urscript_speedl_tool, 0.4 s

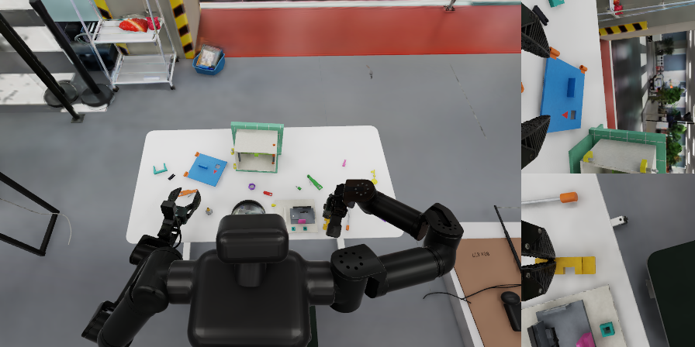R 285 1218 464, 3 100 9, -97 0 26, 3. L -315 1165 573, 18 28 95, 98 1 -18, 69. Camera 1256, -1 87 49, 100 1 0

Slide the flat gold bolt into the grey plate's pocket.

speedl(in_tool([-0.003, 0.013, -0.059, 0.01, 0.00, 0.15]), a=5) # right
rq_move(255) # right
speedl(in_tool([-0.007, 0.104, -0.002, -0.33, -0.06, 0.13]), a=5) # left
rq_move(16) # left
